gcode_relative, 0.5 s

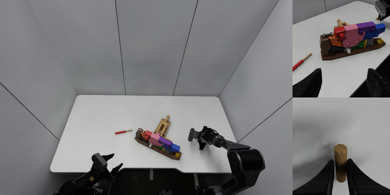R 320 -321 47, 38 -17 -91, 87 -27 42, 13. L 124 185 217, 65 -62 -44, -69 -73 0, 56. Camera -101 59 970, 63 -2 -77, 0 -100 2

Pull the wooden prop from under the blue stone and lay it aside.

T1 G91 G1 X-32.5 Y8.5 Z-0.9 A-5.1 B17.7 C0.2 S0.0
T2 G91 G1 X0.0 Y0.0 Z0.0 A0.0 B0.0 C0.0 S56.4
